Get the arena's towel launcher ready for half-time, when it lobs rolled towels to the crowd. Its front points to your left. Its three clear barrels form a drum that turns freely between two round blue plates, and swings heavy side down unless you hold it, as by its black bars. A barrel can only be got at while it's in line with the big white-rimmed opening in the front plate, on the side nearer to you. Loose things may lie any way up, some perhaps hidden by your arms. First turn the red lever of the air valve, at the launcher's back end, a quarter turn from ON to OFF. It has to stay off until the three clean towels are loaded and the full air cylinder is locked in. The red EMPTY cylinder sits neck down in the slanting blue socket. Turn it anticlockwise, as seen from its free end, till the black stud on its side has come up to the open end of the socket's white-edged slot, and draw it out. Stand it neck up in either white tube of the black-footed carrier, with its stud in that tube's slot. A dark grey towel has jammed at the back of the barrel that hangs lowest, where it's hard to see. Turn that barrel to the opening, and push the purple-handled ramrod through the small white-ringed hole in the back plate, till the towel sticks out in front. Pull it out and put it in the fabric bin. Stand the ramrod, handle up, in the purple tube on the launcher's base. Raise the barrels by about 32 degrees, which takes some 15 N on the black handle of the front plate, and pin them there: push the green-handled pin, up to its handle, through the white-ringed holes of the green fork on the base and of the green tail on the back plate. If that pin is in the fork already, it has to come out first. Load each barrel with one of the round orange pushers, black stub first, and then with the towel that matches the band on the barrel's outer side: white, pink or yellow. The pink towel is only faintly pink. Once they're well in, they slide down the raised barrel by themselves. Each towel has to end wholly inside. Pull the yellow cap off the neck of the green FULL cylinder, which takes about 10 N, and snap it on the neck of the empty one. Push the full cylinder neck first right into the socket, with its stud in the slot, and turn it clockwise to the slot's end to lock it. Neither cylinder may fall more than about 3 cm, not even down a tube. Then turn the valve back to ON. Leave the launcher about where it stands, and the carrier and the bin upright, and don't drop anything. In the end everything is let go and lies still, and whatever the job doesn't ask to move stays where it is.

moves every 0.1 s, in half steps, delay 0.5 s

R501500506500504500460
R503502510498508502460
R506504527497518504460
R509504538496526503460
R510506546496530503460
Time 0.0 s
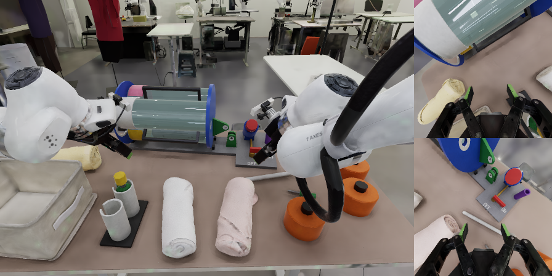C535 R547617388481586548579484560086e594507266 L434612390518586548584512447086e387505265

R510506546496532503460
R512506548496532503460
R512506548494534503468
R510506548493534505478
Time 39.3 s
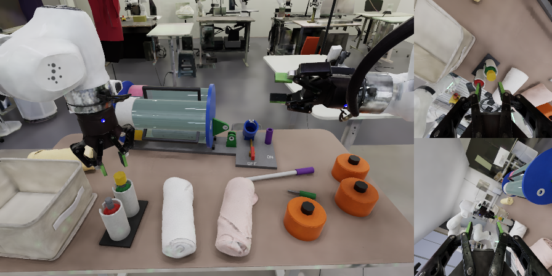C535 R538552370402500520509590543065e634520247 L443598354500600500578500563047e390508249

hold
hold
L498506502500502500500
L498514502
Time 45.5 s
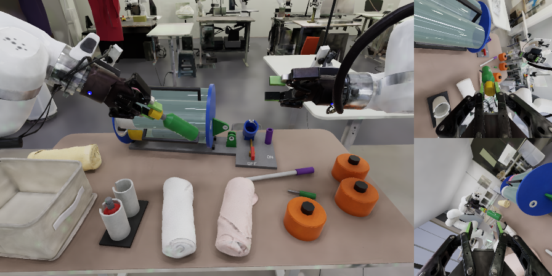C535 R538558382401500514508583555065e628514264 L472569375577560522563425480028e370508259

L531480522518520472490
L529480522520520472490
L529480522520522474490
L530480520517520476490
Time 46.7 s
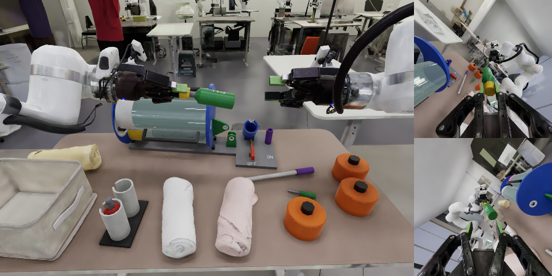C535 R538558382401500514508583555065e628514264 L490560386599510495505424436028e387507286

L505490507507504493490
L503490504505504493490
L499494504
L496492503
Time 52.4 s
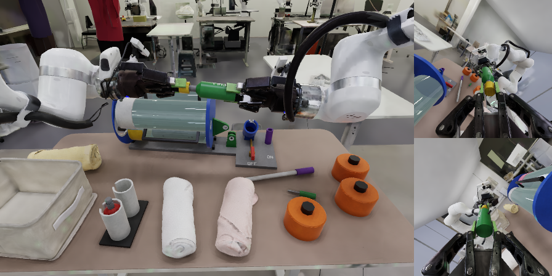C535 R515561386401490511498582558043e613510279 L488557389599500486490430430028e396508292

L488502502
L485502504
L483504504
L485504504
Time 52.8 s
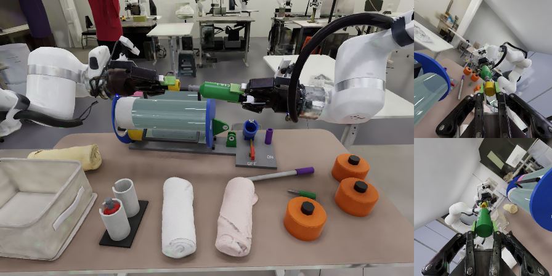C535 R516562386401490511498582558043e614510279 L483556390599500486490429430028e394508292

L492504503
L496504501
L498504502
L498504502
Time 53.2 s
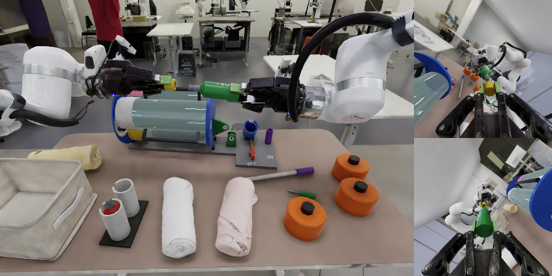C535 R516562386401490511498582558043e614510279 L480556390599500486490430430028e393508292

L497502504
hold
hold
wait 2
R502500500501502494490 L497504496499498506490
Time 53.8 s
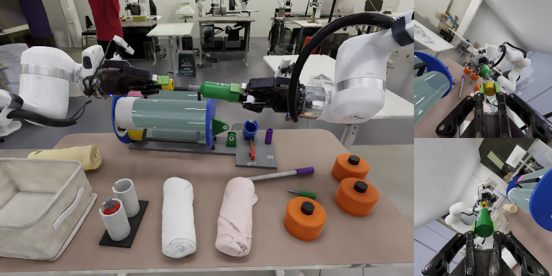C535 R516562386401490511498582558043e614510279 L479556390599500486490429430028e392508292

R504498501499502490490 L493508491499496510490
R506496501499502478490 L483514476497494520490
R508496503500504470490 L477522465494492527490
R507494507501506464490 L471526458495492534490
R507494505501506464490 L472528456495490536490
R509496505499506462490 L469532458495490538490
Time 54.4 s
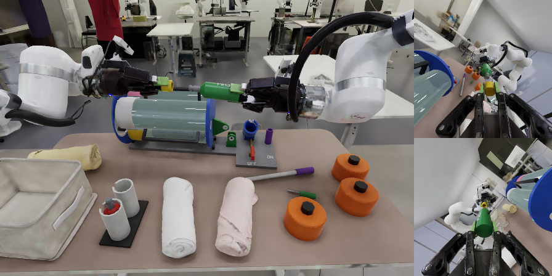C535 R516562386401492512500582558043e614510278 L478557390599503487493429430028e390508290

R511496506499506460490 L470528456495490536490
R511494506501506460490 L468530455495490538490
R513494506501506462490 L470532456495490538490
R513494506501508462490 L470530456495490538490
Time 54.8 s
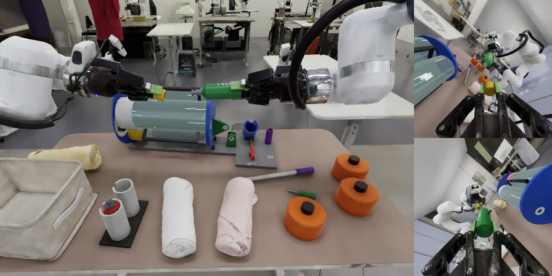C535 R518561388402513515520580557043e618511273 L473561383597523492512428432028e377507280

R513494508501508462490 L468532455495490538490
R511492508501506460490 L468532455495490538490
R513494510501506460490 L470530456495490538490
R513492510499508462490 L467530457495490538490
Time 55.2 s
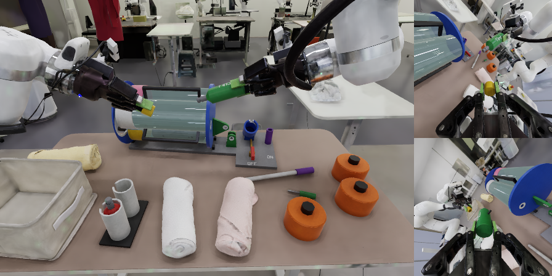C535 R520561389410540519543571556043e616510268 L467568375587549498536432436028e368508268

R513492510501508462490 L465530457495490538490
R516500512505508462490 L465530457495490538490
R518506515509508465490 L466530455495490538490
R522524517514510468490 L468528455495490538490
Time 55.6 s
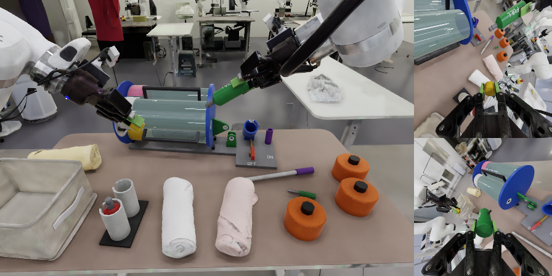C535 R522560390426563523564555554043e611509265 L460574365571571501558443442028e367509257

R523536521520512468490 L465528457495488538490
R523546523524512469490 L465528457495488538490
R523546521524510469490 L465528457495490536490
R525542522526510471490 L467532459495490536490
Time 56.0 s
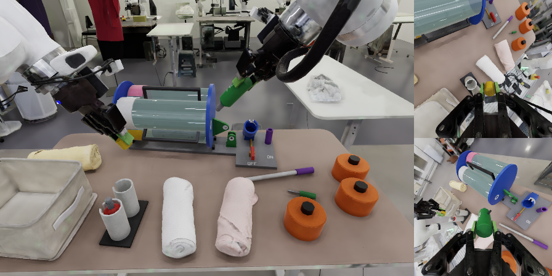C535 R525561392447580527579535551043e606508264 L453580357549587503575460448028e369511248

R525542524526510471490 L469536461495490534490
R523544521526510471490 L480548471497494526490
R523542523526512471490 L485558480496496516490
R523542525526510471490 L493554493497496508490
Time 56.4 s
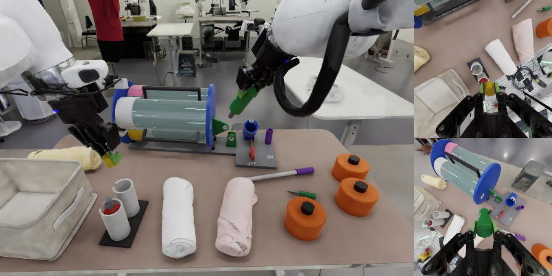C535 R530570396469586541588509547043e602508263 L446586348523597503587481455028e373512242

R519540525524508475490 L498538500
R507522519516504486490 L502516502
R502514518511502493490 L498508500
R501512520507500495490
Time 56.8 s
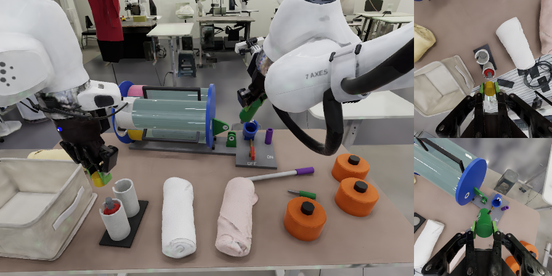C535 R536580400491582556590482540043e596507263 L441595340502600500592499460028e376512240

R501518522507500495490
R497514520506498497490
R498506512506498497490
R495502507
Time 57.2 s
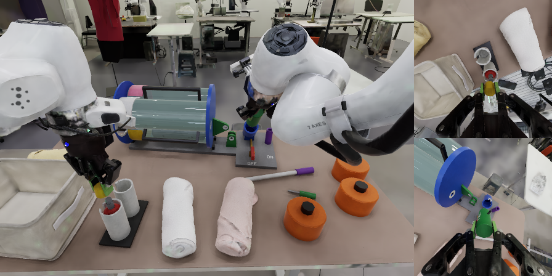C535 R540588405507575566588465531043e591507266 L440601340499600500592500461028e377511241

R495502509
R494502511
R496506512
R494504511
